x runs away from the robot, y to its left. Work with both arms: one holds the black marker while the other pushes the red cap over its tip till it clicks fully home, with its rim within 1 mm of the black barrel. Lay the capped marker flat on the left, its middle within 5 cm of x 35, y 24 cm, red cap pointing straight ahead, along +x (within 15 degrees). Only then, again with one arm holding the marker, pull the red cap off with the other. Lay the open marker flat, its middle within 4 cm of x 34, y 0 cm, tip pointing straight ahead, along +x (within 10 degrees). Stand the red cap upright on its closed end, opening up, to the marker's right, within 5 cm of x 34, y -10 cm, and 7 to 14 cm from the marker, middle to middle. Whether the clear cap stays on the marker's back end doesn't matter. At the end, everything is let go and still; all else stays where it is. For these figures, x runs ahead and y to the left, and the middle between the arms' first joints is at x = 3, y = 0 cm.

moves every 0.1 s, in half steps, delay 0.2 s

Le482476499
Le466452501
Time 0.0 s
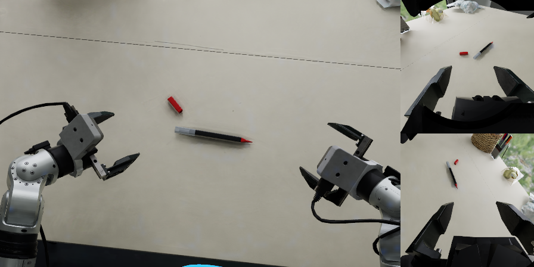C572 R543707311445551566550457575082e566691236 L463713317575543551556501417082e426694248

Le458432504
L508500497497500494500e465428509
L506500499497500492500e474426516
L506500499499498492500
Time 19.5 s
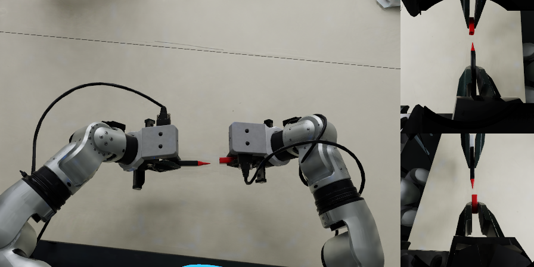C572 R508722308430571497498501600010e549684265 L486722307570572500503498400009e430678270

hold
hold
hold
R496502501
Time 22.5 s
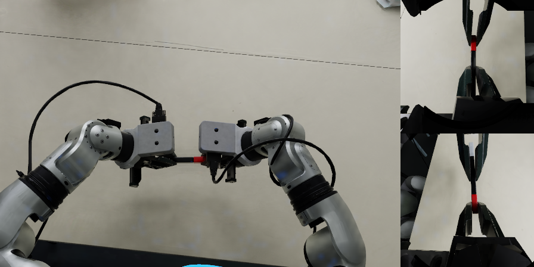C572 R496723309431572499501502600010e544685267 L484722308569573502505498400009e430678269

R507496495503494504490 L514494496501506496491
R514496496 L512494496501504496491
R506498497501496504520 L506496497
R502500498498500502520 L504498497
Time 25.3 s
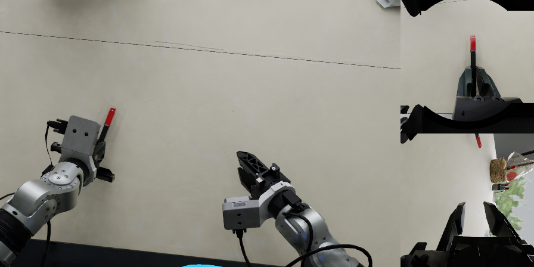C572 R513715307448541575488410542035e565691239 L448729319515572568598499479009e419679253

R503490495531498491500 L488528498501494504491
R503498495515500494500 L489518496501500506523
R501502496507500495500 L493512497501500504523
R501504496 L495508495499500504519
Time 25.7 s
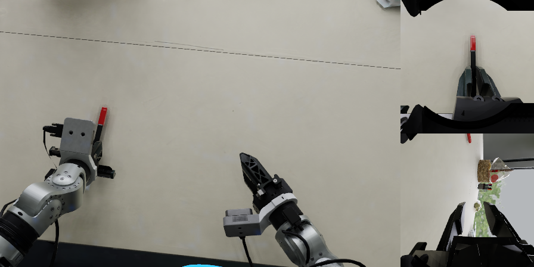C572 R513712306449528581484404522035e566692236 L447732320512571569599498485012e420682253

R499504496 L495508495
R499504496 L497508494
R499504496 L499508494
R499502496 L499506496
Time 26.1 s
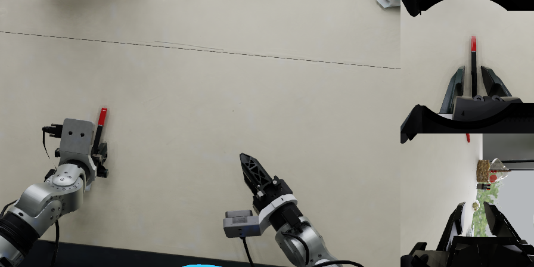C572 R513712306449527582483404521035e566692235 L447732319511572569599499485031e420682253

L498496498
L500486498
L501466492506502499508
L500450488512500496508
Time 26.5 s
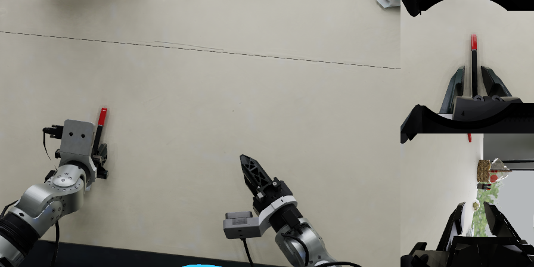C572 R513713306449527582482404521035e566692235 L446733319510572568599501485031e420681253

L502448488517500493505
L507456491517500493500
L506470499513500494500
L505480505508500497500
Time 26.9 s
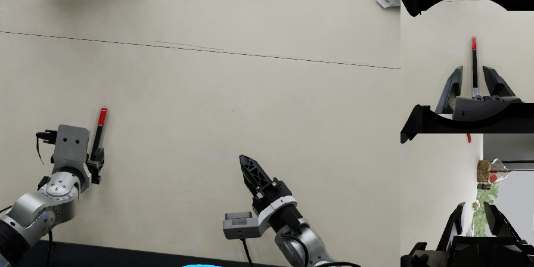C572 R513713306449527582483404521035e566692235 L445727315510568572599501485039e418678250

L503488506
L501492504
L501494504
L500494502
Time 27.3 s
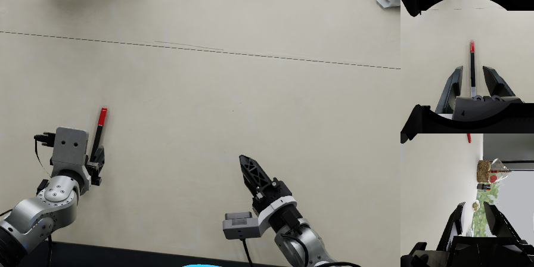C572 R513713306449527582483404521035e566692235 L446725316511566574599500485039e417677249

L500496502
hold
hold
hold
L503508508500500500491
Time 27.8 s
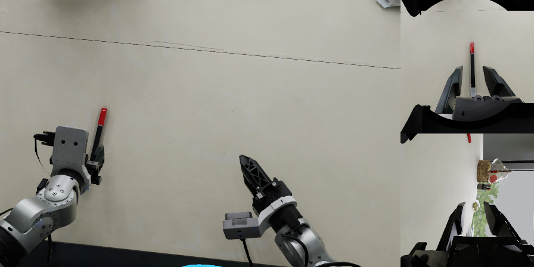C572 R513713306449527582482404521035e566692235 L446725316511566575599500485039e417677249

L504518516500500500491
L505538520500498500494
L502556514
L499550508
L496536503
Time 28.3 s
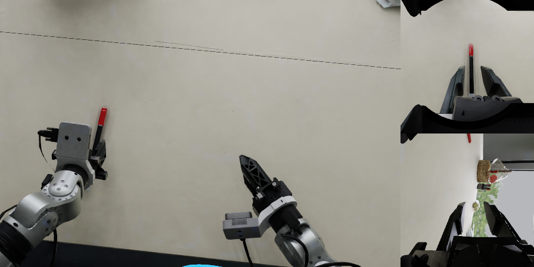C572 R513713306449527582482404521035e566692235 L448729319512565575599498486030e419681250

L496518501501502504469
L500510500500502502469
L502506498500502502482
L502506498500502502491
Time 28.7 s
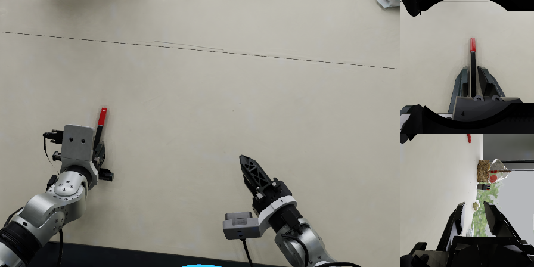C572 R513713306449527582482404521035e566692235 L447733320511565575599499486009e420684251

L502506498498502502491
L504506497498502500491
L504496497
L505484495
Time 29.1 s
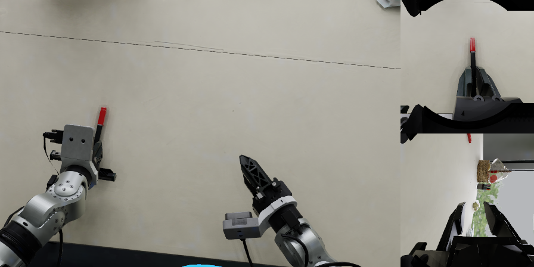C572 R513713306449527582482404521035e566692235 L447733320511565575599500486009e420684251

L525466492498506498491
L542448494497510494491
L575448491494520489491
L599456486492528485491
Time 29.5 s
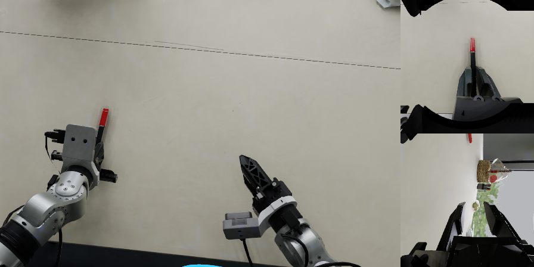C572 R513713306449527582482404521035e566692235 L450729319513566574598500483009e420683252

R497502505 L618466479489534483491
R494504511 L626474474488536484491
R487508524 L629482469486538484491
R483510535 L627484467484540484491
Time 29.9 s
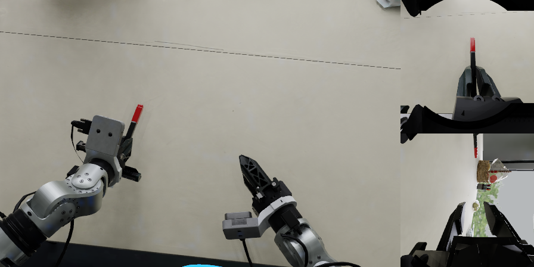C572 R513713306449527582483404521035e565693236 L469721317532566567593490465009e423682258

R477512540 L619484469484538486491
R479514539 L611486472486534488491
R484514531 L583492476488526490491
R491510523 L558496483491518493491
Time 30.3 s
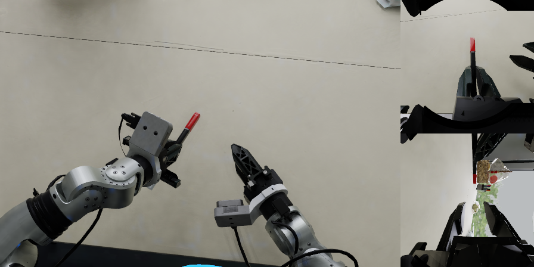C572 R509714312449527582483404521035e562695241 L490717313552567553582479446009e430685266

R496506513 L527498490493510497491
R497500508 L515496494495506497491
R499500504 L505498495
R499498504 L506496497
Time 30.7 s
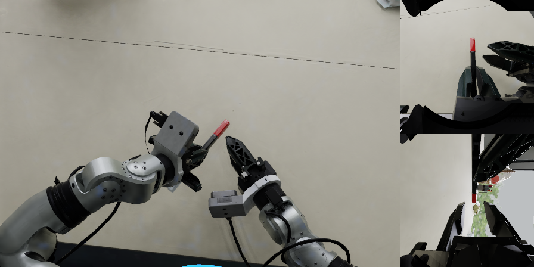C572 R508716315449528582482404522035e559696243 L497717311558567547577475441009e434686269

R499496504 L504496499
R499496504 L504496499
R498496502 L504496499
L504496499
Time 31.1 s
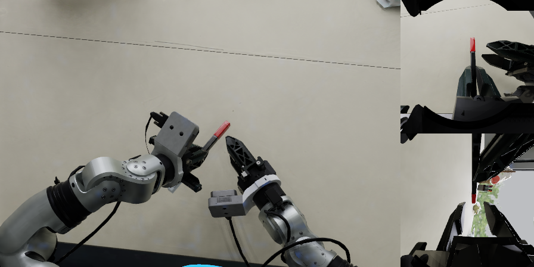C572 R508716315449528582482404521035e559696244 L497717311558567546576475441009e434686269

hold
hold
hold
hold
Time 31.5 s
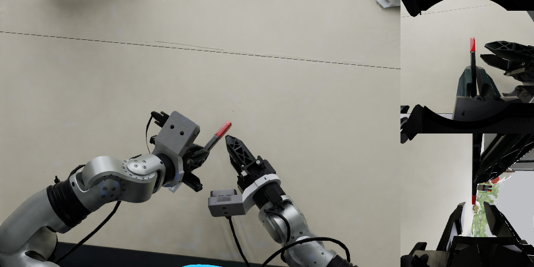C572 R508716315449528582482404521035e559696244 L498716311559567546576474441009e434686270

R495502509500500500495
R490506516500500500495
R486512528
R483518535
R486516530
R493516521
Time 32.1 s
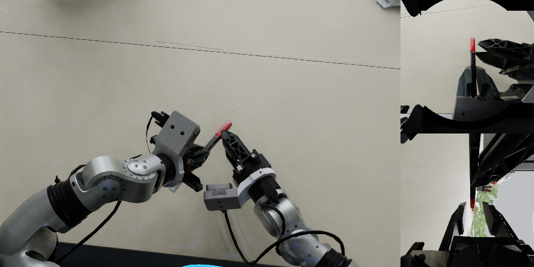C572 R505716320449526582482404520031e557696247 L498716311559567546576474441009e434686270

R499512510498500498469 Le506512497
R499506504498500500469 Le506512497
R500502500498500500482 L496498503
R498498500500500502490 L494500503
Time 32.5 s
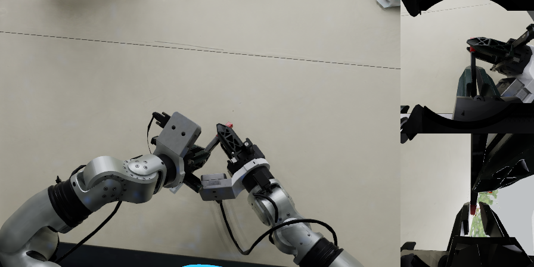C572 R504718322450528582481404521010e554697250 L498716311559567545576473441009e435686270

R500498500500500500490
R500498500500500500490
R503500504
R505500507
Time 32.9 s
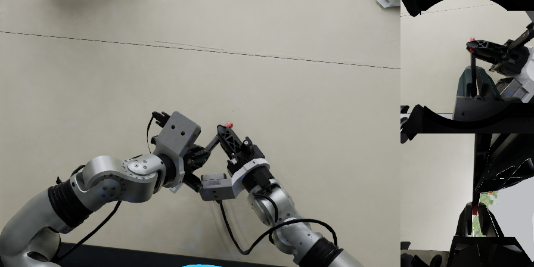C572 R504718322450528582481404521010e554697250 L498716311559567545576473440009e435687269

R515502520
R527504530
R542506536493504507490 L501502496
R558510540488510512490 L503504493
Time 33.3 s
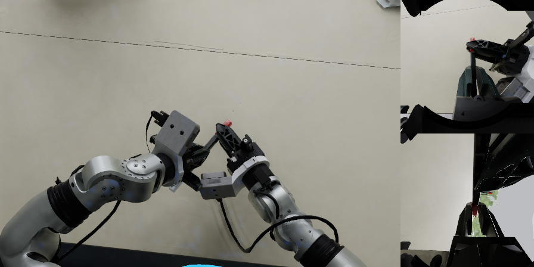C572 R503717324446527580481404520010e554696251 L497716312558566547577475441009e435687269

R553506515472512530490 L504504499500496502491e512518496
R545506491458512546490 L503506504503488506491e518524497
R540504472446516560490 L507512507507478509491
R531500461441514569490 L506514511512470512491
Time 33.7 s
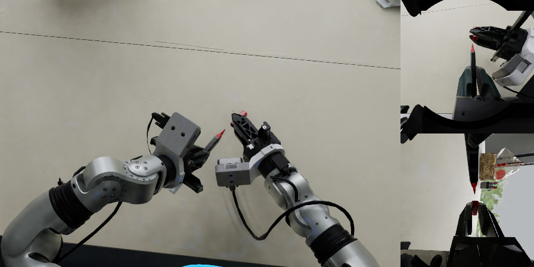C572 R513720327449532580495406535010e556694251 L498718310557568546577474442009e437690269

R530496459440516571490 L514522510514462516491
R532494459442516571490 L514530510515458520491
R532494459440516571490 L514534510517456520491
R534496459440518571490 L510536511515456522491
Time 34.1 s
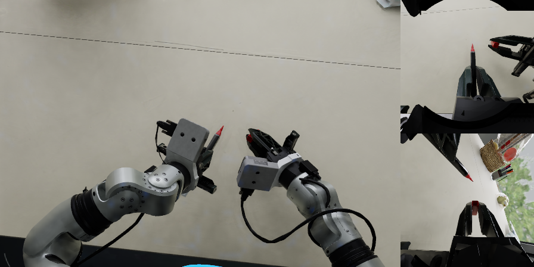C572 R518722320442538572533431564010e560695245 L501721312540568561590486458009e444696268

R532496459439518569490 L505540509513464518491
R532500457441518569490 L503540508511472517491
R527510464453514555490 L501536506510484511491
R522522469464510544490 L504532501507492507491
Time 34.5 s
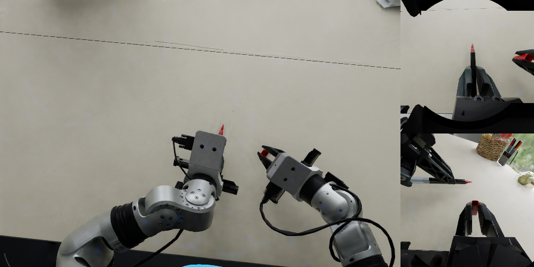C572 R524723312434538564560476576010e562695239 L501727314517567573598498479009e453701267

R516528482479506523490 L506522499
R508528487490504512490 L508514497
R505516493 L510506497
R505510495 L510502497
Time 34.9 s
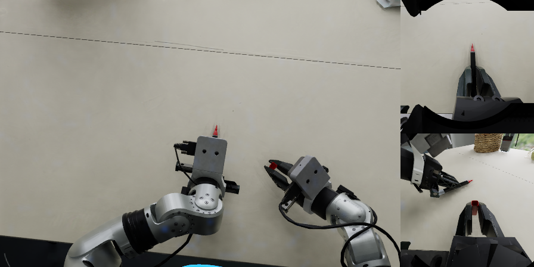C572 R526726308430535562566499575010e562696236 L501732315510565575599502485009e455703265

R505508495 L510500497
R506508497 L511498494
R504506497 L509498495
R503506495 L509498495
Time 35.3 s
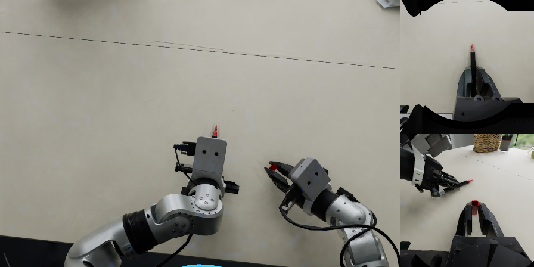C572 R526727308430535562566500575010e562696236 L501732315510565575599502485009e455703265

R501504496 L510498497
L508498497
L504498499
hold
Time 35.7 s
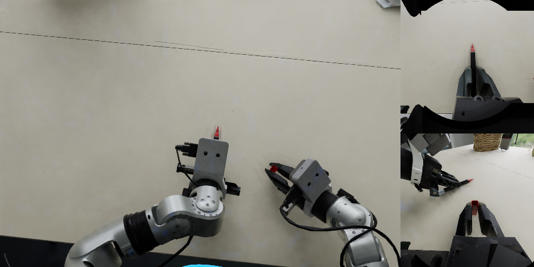C572 R526728307430535562567501575010e562696236 L502733314511565575599502483009e455703265

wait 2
R500506500
R500512500
R500516502
R500518500
R500518500
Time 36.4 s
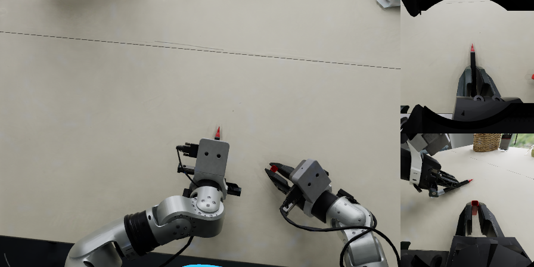C572 R526728307430535563567501574010e561697236 L502732314512565575599502483009e455703265

R500516500
R498518500
R500500500500500500490
R500500500500500500490
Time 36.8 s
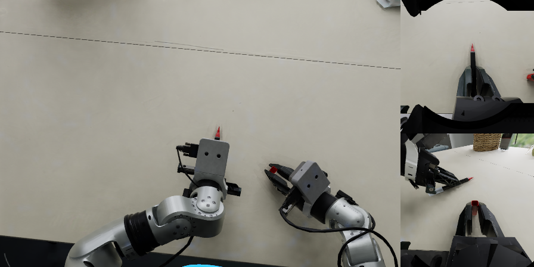C572 R526730308430533563567500575010e560698236 L502732314512565575599502483009e456703265

hold
hold
R500502500500500500526 L500500500500500500529
R500502500500500500526 L500500500500500500529
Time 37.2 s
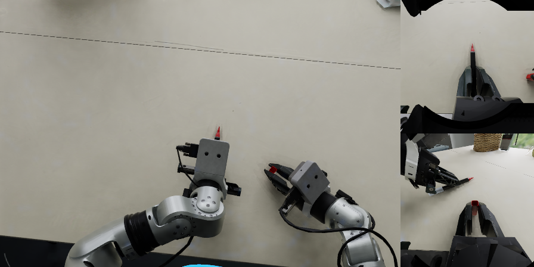C572 R526730307429533563566499575010e560698236 L502732314512565575599502483009e456703265

R500502500500500500521 L500500500500500500523
R500502500500500500505 L500500500500500500506
hold
hold
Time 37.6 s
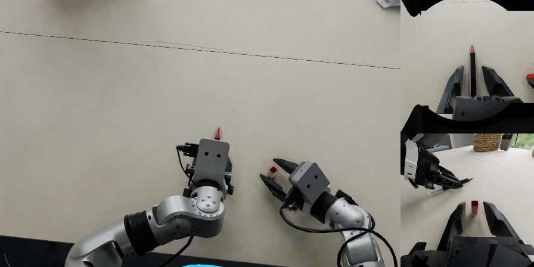C572 R526730307430533563566500575035e560698236 L502732314512565575599502483037e456703265

hold
R503496495 L500490498
R509490491 L500480498
R521474481 L493458495498504500500
R532458473 L485442494498510498500
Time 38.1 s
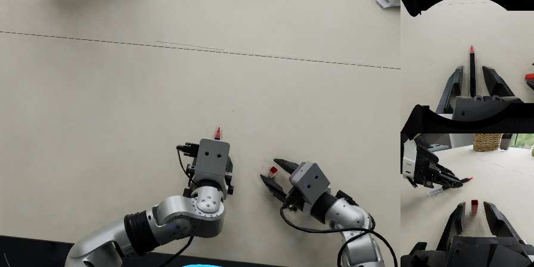C572 R527730307430534563566499575035e561697235 L502731314512564576598502482037e454702266

R538436468 L461432496498524498500
R538422466 L447430494498536498500
R529428476 L450444493498536498500
R520440483503500506500 L468456490495532497500
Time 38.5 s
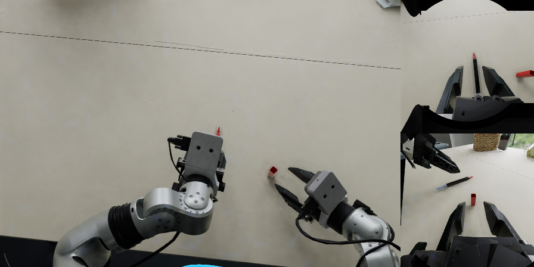C572 R534723301431536562566498575035e566692230 L495720315519564574596503473037e448698268

R509464493 L487476494495518497500
R506480497 L493490497498508498500
R502490502 L502496498
R502494502
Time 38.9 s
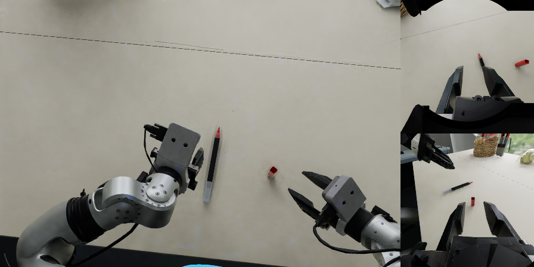C572 R536716298430534563566499575035e569688226 L491715313530565570591502459037e439693268

R502494502 L496500503
R502496502 L494500503
L494502503
L496502501
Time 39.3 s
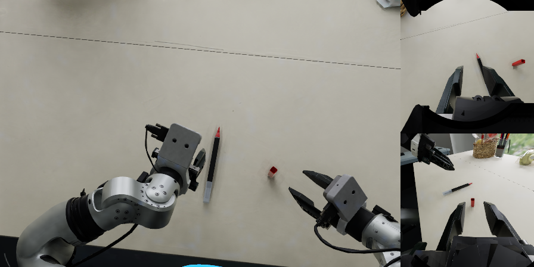C572 R536716299430533563566499575035e569688226 L492715313531564570591502459037e439693268

L496504501
hold
hold
hold
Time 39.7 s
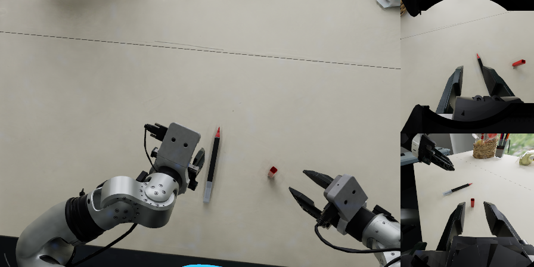C572 R536716299430533563566499575035e569688226 L491715313530565570591501459037e439693268

hold
hold
hold
hold
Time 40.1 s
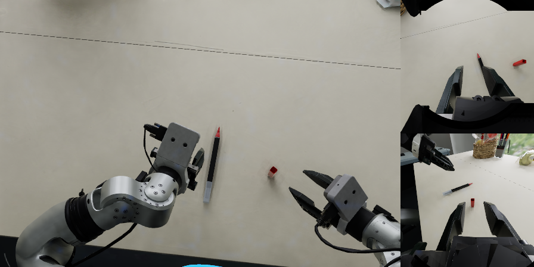C572 R536716299430533563566499575035e569688226 L491715313530565570591501459037e439693268

hold
hold
hold
hold
